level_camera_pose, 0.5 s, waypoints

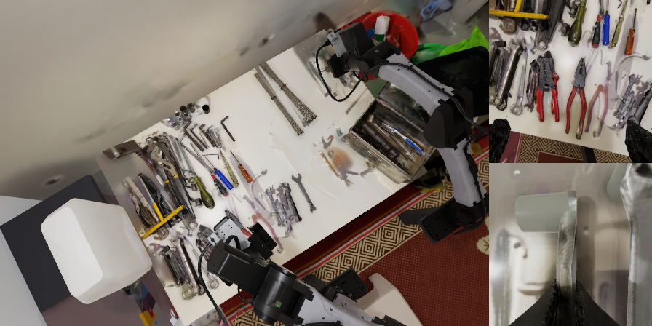R 296 1016 539, -24 88 40, 85 0 52, 13. L -19 788 -44, -28 91 30, 74 0 67, 94. Camera 1032, 0 98 19, 100 0 0
R574754385476588540585500552013 L495697239472591530574500567094

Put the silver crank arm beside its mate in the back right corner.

R575753384477589538585500552029 L495697239473592530574500567094
